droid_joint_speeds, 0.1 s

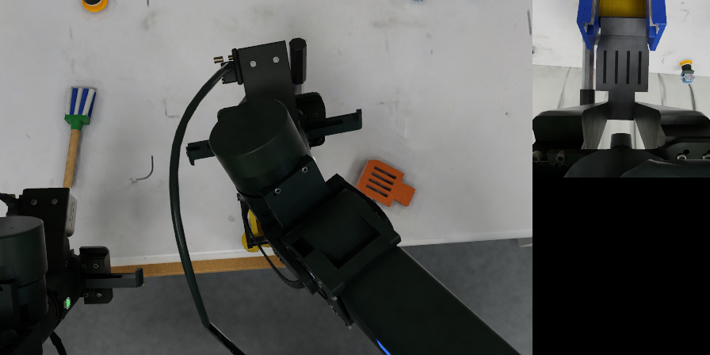R joints 37 116 86 -11 23 17, 480 29 224, 79 11 -60, -16 99 -2, 28. L joints -1 83 47 -30 -1 0, 319 244 150, 42 0 -91, 0 100 0, 26. Camera 261 33 759, 24 -1 -97, -2 -100 0

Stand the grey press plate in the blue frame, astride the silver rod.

[0.01, 0.00, -0.07, 0.09, 0.01, 0.01, 1.00, 0.00, 0.00, 0.00, 0.00, 0.00, 0.00, 0.68]
